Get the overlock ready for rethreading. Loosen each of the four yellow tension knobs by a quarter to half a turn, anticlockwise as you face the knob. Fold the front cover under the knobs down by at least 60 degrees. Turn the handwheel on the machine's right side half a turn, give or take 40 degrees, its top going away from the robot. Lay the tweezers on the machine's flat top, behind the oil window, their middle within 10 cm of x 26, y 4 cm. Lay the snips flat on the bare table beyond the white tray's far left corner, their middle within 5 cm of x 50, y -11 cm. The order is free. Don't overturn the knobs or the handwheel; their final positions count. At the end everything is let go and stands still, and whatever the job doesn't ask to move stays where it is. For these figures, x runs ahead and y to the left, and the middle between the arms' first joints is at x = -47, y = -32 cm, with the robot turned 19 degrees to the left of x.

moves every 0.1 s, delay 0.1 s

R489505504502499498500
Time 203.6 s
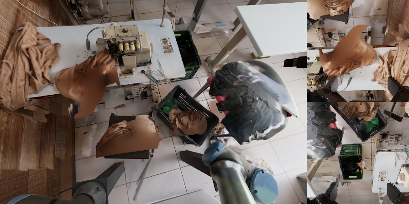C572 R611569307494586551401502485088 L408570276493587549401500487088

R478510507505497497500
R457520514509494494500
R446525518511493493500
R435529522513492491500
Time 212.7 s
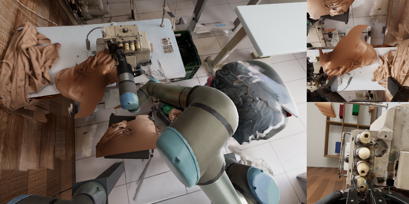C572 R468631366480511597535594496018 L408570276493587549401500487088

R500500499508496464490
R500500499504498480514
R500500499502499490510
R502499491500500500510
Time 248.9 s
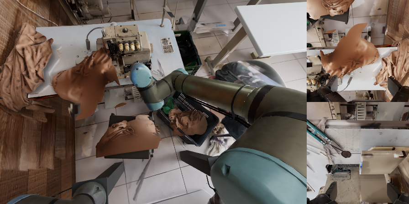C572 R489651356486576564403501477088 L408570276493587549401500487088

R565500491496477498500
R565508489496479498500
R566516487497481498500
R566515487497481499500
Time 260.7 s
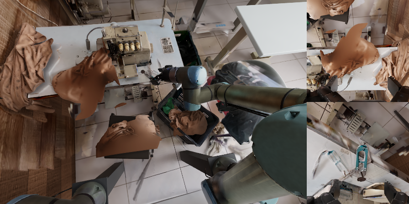C572 R512665348450574544435500424067 L408570276493587549401500487088

R494524504500501500488
R497520502500500500480
R498517500500500500492
R500511500500500500492
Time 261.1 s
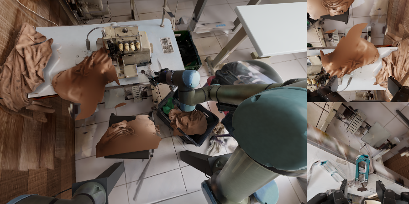C572 R511672349449574544434500425046 L408570276493587549401500487088

R500508500
R500504500500501500488
R500502500500501501488
R500501500500500500460
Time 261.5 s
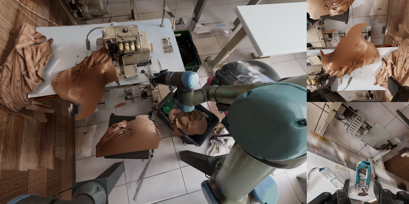C572 R511674350450574545434500425034 L408570276493587549401500487088

R500501499500499500466
R500501499500499499468
R500500500500500500476
R500496500500500500476
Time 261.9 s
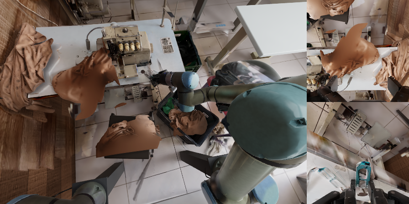C572 R511674349450574544434500425024 L408570276493587549401500487088

R500492500500500500476
R500481500
R500473500
R500472500
R500476500
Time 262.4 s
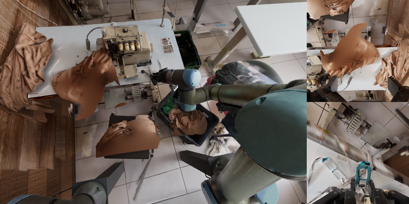C572 R511666349450574544434500425024 L408570276493587549401500487088

R500487500
R500493500
hold
hold
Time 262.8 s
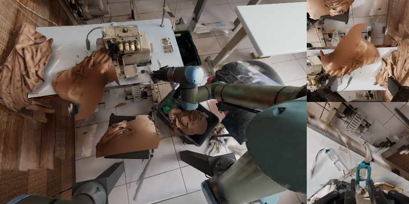C572 R511663349450574544434500425024 L408570276493587549401500487088

R509499508502507501490
R518498515503514502490
R534499528505527503490
R543500536506534504490
R546501544507537505490
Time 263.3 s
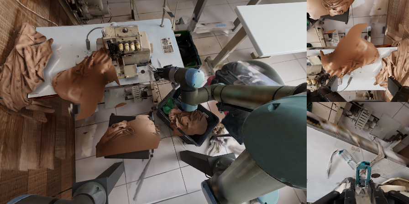C572 R521662358462570561416502446024 L408570276493587549401500487088

R542501545507534505490
R528502553505526503490
R518503558503519502490
R503506568501509501490
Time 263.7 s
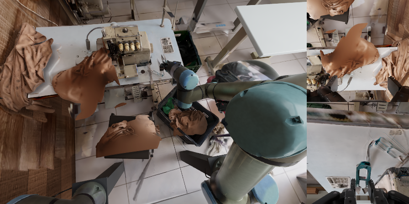C572 R533662379485563576402500480024 L408570276493587549401500487088

R497508571501504501490
R492509576
R491509575
R490509573
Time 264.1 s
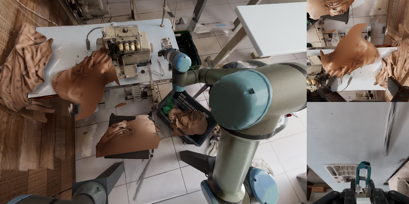C572 R531664403486562577402500482024 L408570276493587549401500487088

R489510570
R484511561
R480511554
R477509545496500499490
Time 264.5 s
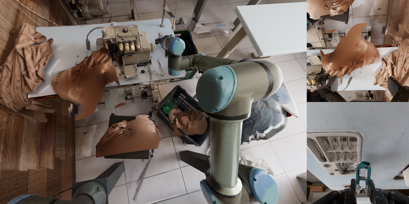C572 R526667426486562577402500482024 L408570276493587549401500487088

R476507541493500498490
R480507536491500498490
R483509533491500498490
R489513528492500499490
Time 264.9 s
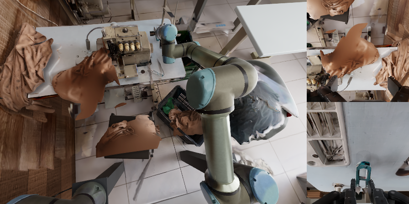C572 R519669440487569571402500483024 L408570276493587549401500487088

R492514526492500499490
R496514515495500499490
R500511507
R501508499
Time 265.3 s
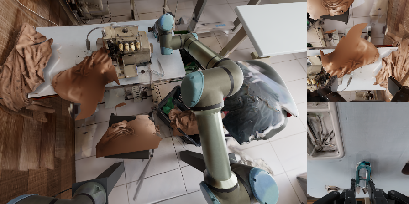C572 R517673447488574566402500483024 L408570276493587549401500487088

R500504499500500501490
R500504499500500500516
R500503500500500500516
R500501500500500499516
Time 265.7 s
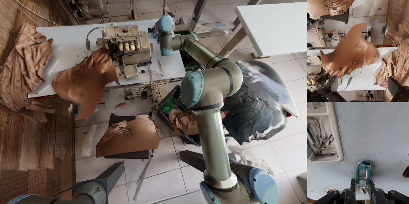C572 R517673447488574566402500483032 L408570276493587549401500487088

R499502500499500500508
R500502499
hold
hold
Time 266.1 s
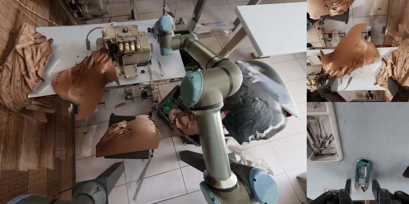C572 R517674447488574566402500483040 L408570276493587549401500487088

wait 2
R501496499
R501492497
R503487486504500501500
R505484476508500501500
